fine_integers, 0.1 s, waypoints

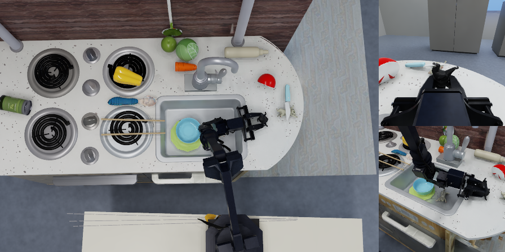R 335 -80 29, 20 -98 -9, -98 -20 1, 21. Camera 75 113 1321, 19 0 -98, -1 -100 -1
33540,-7993,2866,14333,-11596,13017,2122

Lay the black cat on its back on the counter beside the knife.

33518,-8282,2094,14284,-11608,12883,1543
